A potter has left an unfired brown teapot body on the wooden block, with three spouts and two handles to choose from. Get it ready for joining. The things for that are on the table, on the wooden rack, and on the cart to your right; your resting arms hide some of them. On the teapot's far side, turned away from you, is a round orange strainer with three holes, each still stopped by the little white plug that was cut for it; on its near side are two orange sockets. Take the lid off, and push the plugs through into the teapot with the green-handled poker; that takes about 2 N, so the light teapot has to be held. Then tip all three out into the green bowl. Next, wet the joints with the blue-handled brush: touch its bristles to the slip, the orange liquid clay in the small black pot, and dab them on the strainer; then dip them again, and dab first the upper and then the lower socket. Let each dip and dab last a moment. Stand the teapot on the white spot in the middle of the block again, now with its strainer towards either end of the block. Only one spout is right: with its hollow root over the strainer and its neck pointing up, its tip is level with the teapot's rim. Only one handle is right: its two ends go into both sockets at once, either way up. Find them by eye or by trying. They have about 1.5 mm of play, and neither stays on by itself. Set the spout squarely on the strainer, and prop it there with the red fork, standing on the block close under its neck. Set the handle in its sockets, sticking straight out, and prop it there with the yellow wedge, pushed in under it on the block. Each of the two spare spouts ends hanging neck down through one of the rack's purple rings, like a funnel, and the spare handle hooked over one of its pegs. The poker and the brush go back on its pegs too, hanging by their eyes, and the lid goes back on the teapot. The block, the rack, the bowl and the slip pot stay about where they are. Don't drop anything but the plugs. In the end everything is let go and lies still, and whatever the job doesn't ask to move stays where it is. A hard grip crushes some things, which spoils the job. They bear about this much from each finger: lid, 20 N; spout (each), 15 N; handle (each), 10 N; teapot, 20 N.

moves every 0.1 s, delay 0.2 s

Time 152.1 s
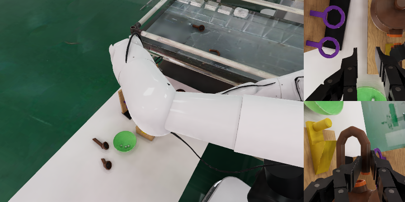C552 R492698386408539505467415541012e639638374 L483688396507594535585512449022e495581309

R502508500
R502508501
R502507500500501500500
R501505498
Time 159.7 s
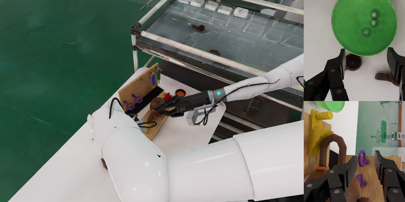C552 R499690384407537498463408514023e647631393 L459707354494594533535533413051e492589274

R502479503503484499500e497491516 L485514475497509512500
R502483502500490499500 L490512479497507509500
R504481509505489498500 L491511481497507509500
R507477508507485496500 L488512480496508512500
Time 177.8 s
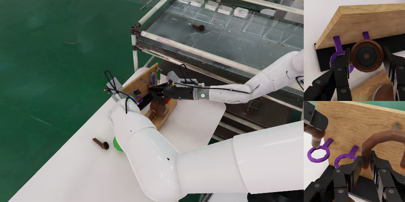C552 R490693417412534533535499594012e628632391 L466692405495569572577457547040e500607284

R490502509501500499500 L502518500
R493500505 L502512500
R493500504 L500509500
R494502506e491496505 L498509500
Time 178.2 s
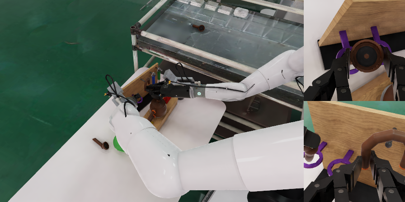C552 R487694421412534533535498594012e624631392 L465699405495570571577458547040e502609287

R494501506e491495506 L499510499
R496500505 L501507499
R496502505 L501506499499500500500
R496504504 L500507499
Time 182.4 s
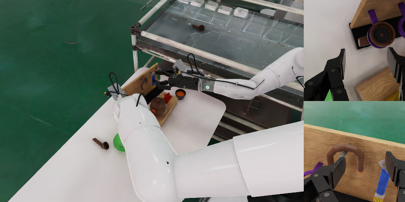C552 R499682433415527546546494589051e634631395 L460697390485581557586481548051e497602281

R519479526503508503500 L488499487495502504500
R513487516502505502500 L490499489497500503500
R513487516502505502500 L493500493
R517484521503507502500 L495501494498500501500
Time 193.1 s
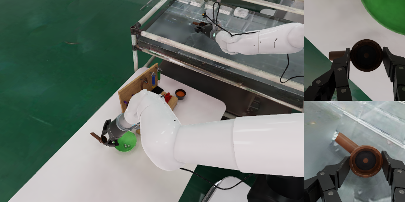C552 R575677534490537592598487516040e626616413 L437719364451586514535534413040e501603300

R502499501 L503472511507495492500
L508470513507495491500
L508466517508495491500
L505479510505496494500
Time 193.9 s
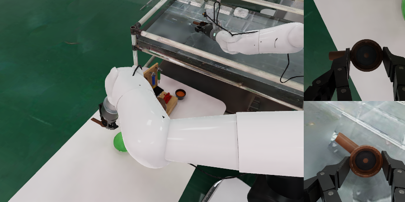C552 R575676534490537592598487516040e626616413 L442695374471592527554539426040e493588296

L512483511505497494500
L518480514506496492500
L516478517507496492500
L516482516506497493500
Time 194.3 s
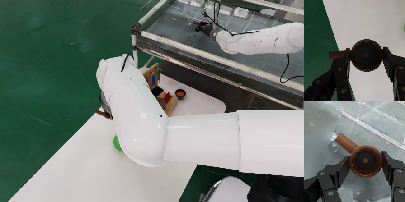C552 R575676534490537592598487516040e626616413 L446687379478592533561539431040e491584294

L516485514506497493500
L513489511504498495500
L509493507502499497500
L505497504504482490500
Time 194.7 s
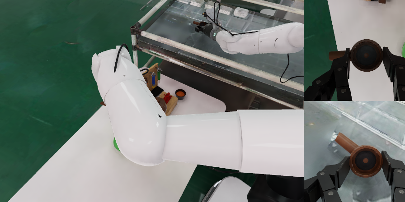C552 R575676534490537592598487516040e626616413 L453679386485590540568539438040e491582294

L503498503506465483500
L502500501506461482500
L502501500506461482500
L502501500506461482500
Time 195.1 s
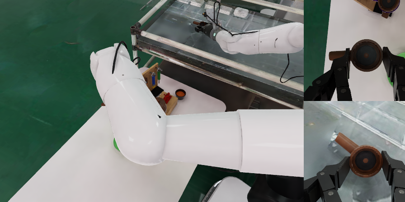C552 R575676534490537592598487516040e626616413 L453676387487590542591528469040e491582294

L501501500505461482500
L505499503503479489500
L508498506502495495500
L514494512504498494500
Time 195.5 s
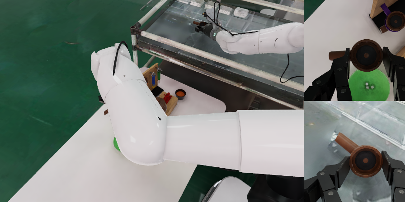C552 R575676534490537592598487516040e626616413 L452677386487590542597504523040e491583294

L520490518506497493500
L526491523506496491500
L528494524506496490500
L525495522506496491500
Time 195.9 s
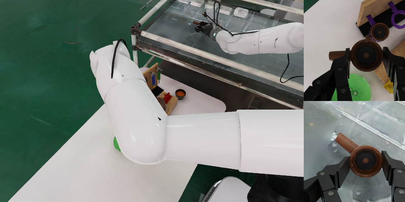C552 R575676534490537592598487516040e626616413 L458674391492588547596493528040e491584295

L523500523506495491500
L525504527506494490500
L527506529506494490500
L523510528505493491500
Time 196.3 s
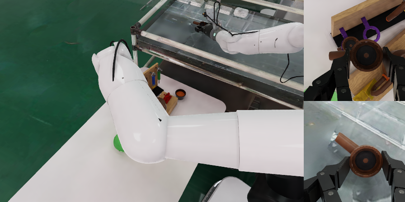C552 R575676534490537592598487516040e626616414 L468673400500584554592479534040e492586296

Re499496503 L518513524504493492500
Re499496504 L515513520503495493500
L510509514502496495500
L508508512502496496500
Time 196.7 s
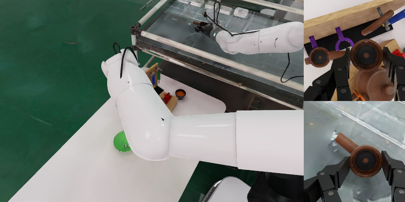C552 R576676534490537592598487515040e626616414 L476677410505580559585465540040e495592299

L506509511501496497500
L505509509501497497500
L504506508501498498500
L504506506501498498500
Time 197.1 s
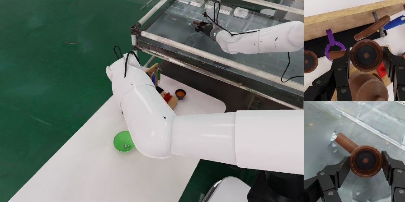C552 R576676534490537592598487516040e626615414 L478681414505579561580460544040e497595302

L504505506501498498500
L503506505500498498500
L503505505500498498500
L503504505
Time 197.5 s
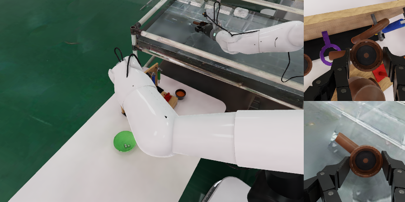C552 R575676534490537592598487516040e626615414 L479683416505578562578458546040e498596303

L502503503
L502501502
hold
hold
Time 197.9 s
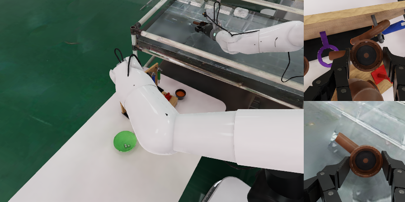C552 R575676534490537592598487516040e626615414 L480684417506578562577457547040e499597304

hold
L500502500
L500504500
L500510499
L501513500500500498500
L500516499
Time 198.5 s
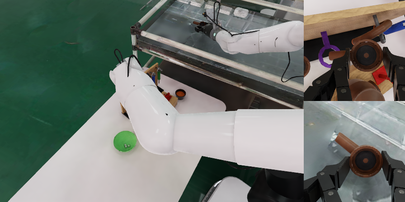C552 R576676534490537592598487515040e626615414 L479685417505578562577457547040e499597304

L500515500
L499515499
L498515498
L496515498
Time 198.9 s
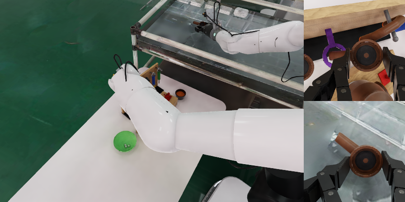C552 R576676534490537592598487515040e626615414 L478692417507578562577457547040e501599307

L496515498
L497513498
L498510499
L498508499
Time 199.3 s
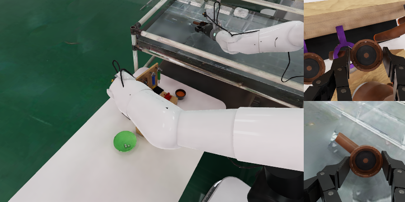C552 R576676534490537592598487515040e626615414 L476698415506578562577457547040e502600309

L498506500
L498504501e500499501
L499504501e500500501
L499503500e500501499
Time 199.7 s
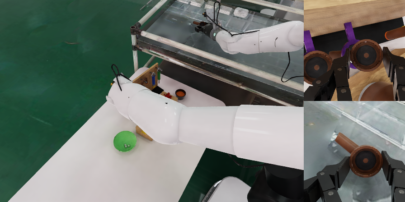C552 R576676534490537592598487515040e626615414 L475702414507578562577456547040e504600312

L500502501500500501500e499503495
L499502501499500503500e499504492
L500502499499500503500
L500503498498501503500
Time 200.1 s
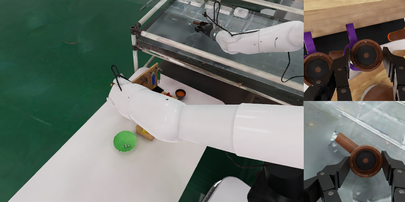C552 R576676534490537592598487515040e626615414 L475703415506578562577457547040e504599312

L500502498498501503500
L500501500498500503500
L500500500498500504500
L501502498497501504500
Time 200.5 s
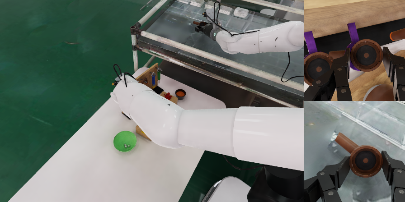C552 R576676534490537592598487515040e626615414 L474703414503580560578461548040e503601310

L501502498498501504500
L501502499498501503500
L501502500498501503500
hold
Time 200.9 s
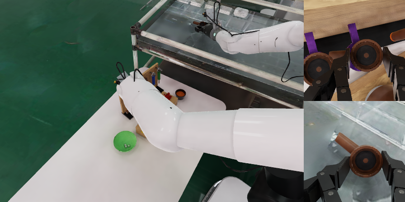C552 R575676534490537592598487515040e626615414 L474703414499581558580466550040e503601308

L501499501
L501499501
L501499501500501501514
L501499501500500500508
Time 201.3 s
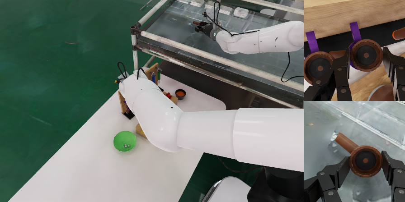C552 R575676534490537592598487515040e626615414 L474704414497582556581469550040e503601308

hold
hold
hold
hold
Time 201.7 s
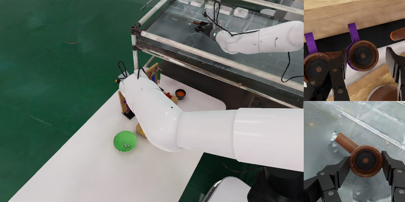C552 R575676534490537592598487515040e626615414 L474704414497582557581469550048e503601308

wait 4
R496498497500499501500 L500498498
R492495495501497501500 L500495496
R485492489501494503500 L500490492
R481488485502493504500 L500486489
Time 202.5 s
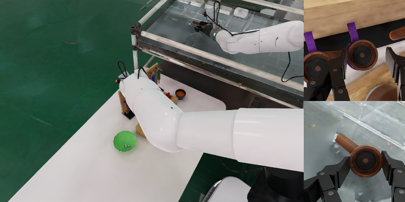C552 R574675533489537592598488517040e627615415 L475703414497582557581468550048e502600308

R478485482503491504500 L499488489
R476485480503490504500 L499491491501500500500
R481488483502492503500 L500494492501500499500
R480487483502492503500 L502497493503498496495
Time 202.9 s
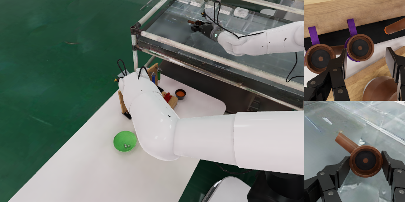C552 R565670527477533591596493527040e634616415 L475698411497582557581468550048e500599302

R476486480502490504500 L504497495505497494495
R474485478503489504500 L504498494505497494492
R485491486502493502500 L502498497503498497492
R485492485502493502500 L504497497504498495492
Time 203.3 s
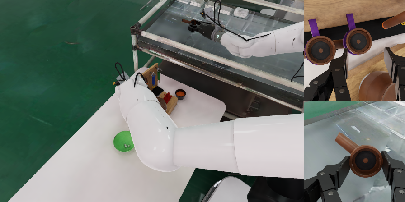C552 R557665521465529589593498537040e639615415 L476697409500580560578462550044e499600297

R480489480503491504500 L506495496507496493492
R475488474503489504500 L504497491507494491492
R485493483502493501500 L503499493504497494495
R485492483502493502500 L503496496505496494500
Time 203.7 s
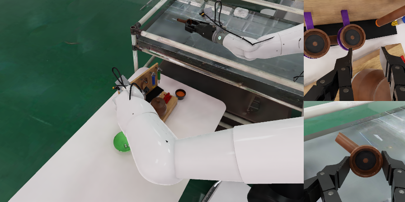C552 R547659513452523585587501549040e644615414 L479695407504575566571451550032e499603290

R481490477503491503500e511505493 L505495495507495492500
R477490471504488503500e512506491 L506497491507495491500
R486495481503493502500 L502497495504496494500
R489497480504494500500 L502496495504496494500
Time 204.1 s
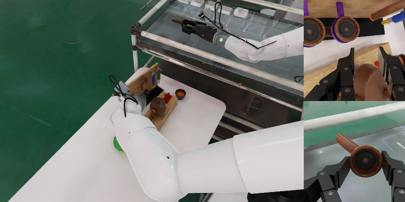C552 R540655504441518579580503559040e648616413 L481694405508568573563440549029e501607284

R486494474504492501500 L505493496507495492500
R482494467505489501500 L506496492507493491500
R489497479503493500500 L502499494504495494500
R492501478504495498500 L503496496505496494500
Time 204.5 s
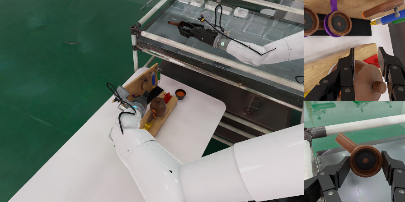C552 R534652497434513574575502566040e650617411 L483692404510562578555432548029e503610279

R490500470505493499500 L504492497507495492500
R487502462506491499500 L508496493506494490500
R493502478504495498500 L503497495504496494500
R496505478505496497500 L504496496504496495500
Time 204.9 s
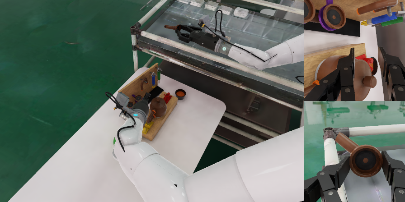C552 R529651484425508566566496575040e653618409 L485690402511554584542421545029e507615273

R495505469506495497500 L505494496506494492500
R494510462507494496500 L508495494507494491500
R496505476504497498500 L504496497504496494500
R497507477505497497500e502509488 L506496498504496494500
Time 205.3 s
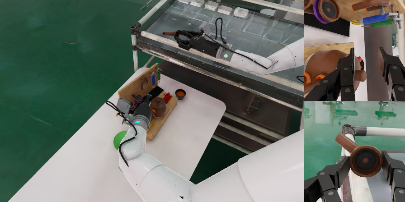C552 R526652473421506561560487579040e654620407 L488688400510546588531414542029e511618269

R498509470507497496500 L507493498506495493500
R497515463507496495500 L510495497507494491500
R498510476504497497500 L506495499504496494500
R499510478505497496500 L506497498504496494500
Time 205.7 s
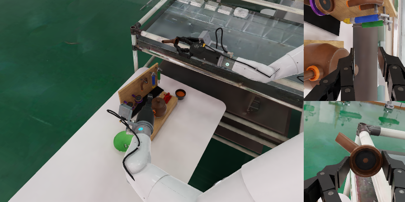C552 R525654464419505559556478580040e655623403 L490687399508540591521410538029e515621266

R499512472508497495500 L506494498506494493500
R498517464508497494500 L510496497506493490500
R498510476504498496500 L507497499504496494500
R498510477504498496500 L505496500505496495500
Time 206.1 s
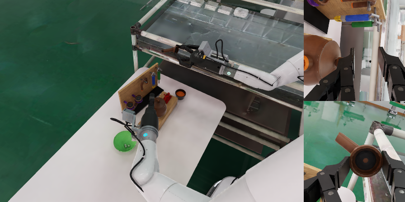C552 R524659452417505555550466579040e655626398 L493685398505532595507405531029e522626263

R498512471507497495500 L507495499506494492500
R497518463508496494500 L511498498506493490500
R498511477505497496500 L506497499504496495500
R498510478505497496500 L506497500504495494500
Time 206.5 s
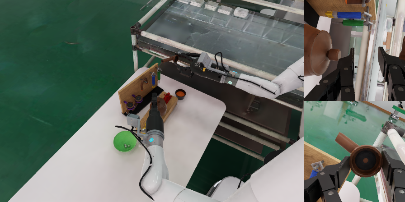C552 R523664441415506552545455578040e654629394 L496683398501525597495403525029e529629261

R497513472508496494500 L507497500506493492500
R496518463508496494500 L513500500506493491500
R498510478504498497500 L507499500504496494500
R497509479504497497500 L507500500503495494500
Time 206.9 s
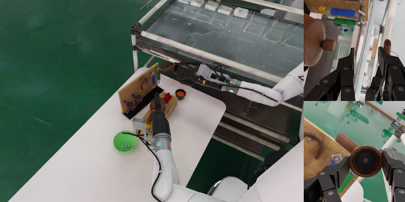C552 R522668431413508549537444574040e654631390 L500682398495518598484403517029e537633261

R496510476507496496500 L507500500504493493500
R496513473506496495500 L512502500504494492500
R497508482504498497500 L506500500503496494500e511502499
R498506486503498498500 L505502500502496496500
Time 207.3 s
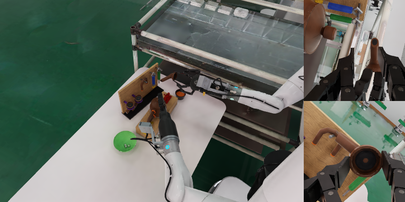C552 R520673422412509546531437571040e653633386 L504683398489514598473404510029e546636261

R498506486503498498500 L505504499502496496500
R498506487503498498500 L506504500502497496500
R498505489503499499500 L503501500502497497500
R499504491502499499500 L503501499501497498500
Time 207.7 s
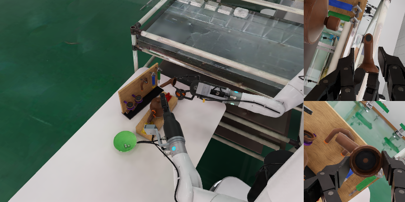C552 R519675416411510544526432569040e652634383 L506683398485511598467406505029e551637261

R499503492 L503502499501498498500e501499496
R499503493501499499500 L501501500e498499497
R498503491502498498500 L501503499500499497500
R499504491502498498500 L501503499500498498500
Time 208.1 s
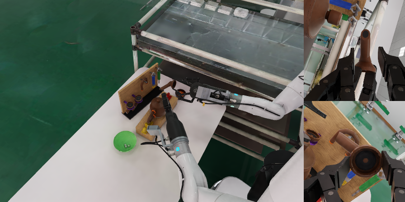C552 R519676414410510543525430567040e651635382 L508683398482509598464407502029e554637262

R499503494
R500502497
R500501498
R500501498
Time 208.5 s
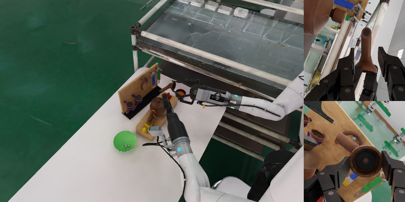C552 R519677412410510542523429566040e651635381 L508684398481510598462408502029e555637262

R500501498
R500501498
R500501498
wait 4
L499500503
L499500506
L498501513
L498503515
L499502512
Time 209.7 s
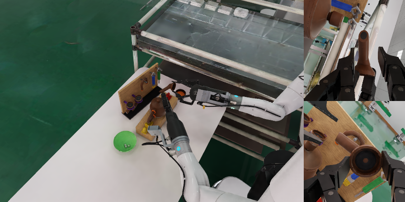C552 R518677411410510542522429566040e651635381 L507684399480509598462407501029e554638263

L500502509
L500502509e490499505
L500501510e489499505
L498502507
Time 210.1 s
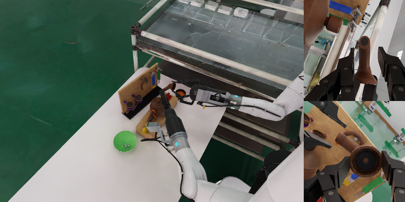C552 R518677411410510542522429566040e651635381 L506684404480509598462407501029e553638267

L498503505
L499502506
L500502507
L501502505
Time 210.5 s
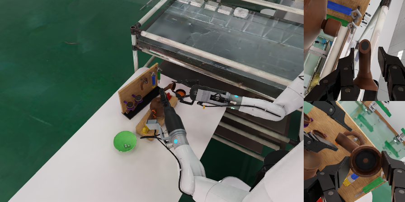C552 R518677411410510542522429566040e651635381 L505685407480509598462407501029e550638268

L502501503500501499495
L502500501500501500495
L501500501500501500492
L501501500500500500492
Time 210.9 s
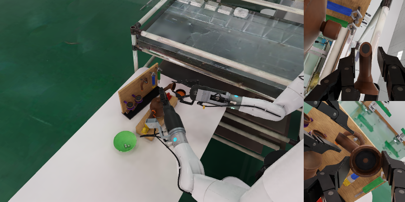C552 R518677411410510542522429566040e651635381 L505685408480509598462408501026e550638270

L501501500500500500492
L501501500500500500492
L501500500500500500493
L500500500500500500495
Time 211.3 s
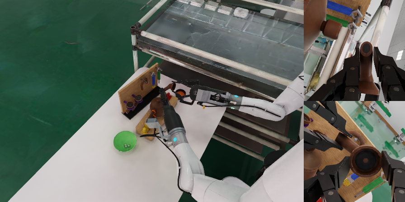C552 R518677411410510542522429566040e651635381 L505685408480509598462408501017e550638270

L500500500500500500495
L500500500500500500495
L500500500500500500506
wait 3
R500500501500500500514
R500500500500500500512
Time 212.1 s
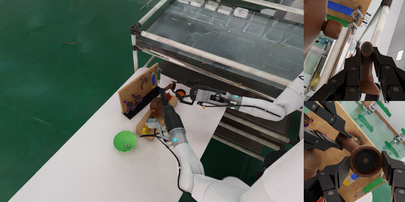C552 R518677411410510542522429566040e651635381 L505685408480510598462408501016e550638270

R500500500500500500508
hold
hold
hold
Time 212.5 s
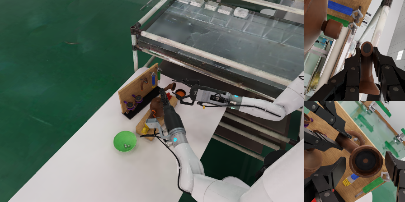C552 R518677411410510542522429566050e651635381 L505685408481510598462408501016e550638270

hold
R502500499
R504500498
R510499496
R513497494
R510498495
R508498496
R508497496
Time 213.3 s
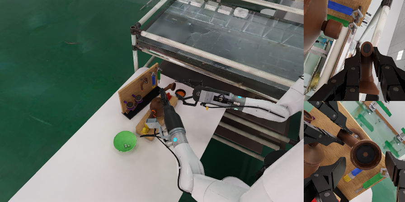C552 R522677409410511542522429566050e654634381 L505685408481510598462408501016e550638270

R508498496
R507498497
R506497497
R506497497
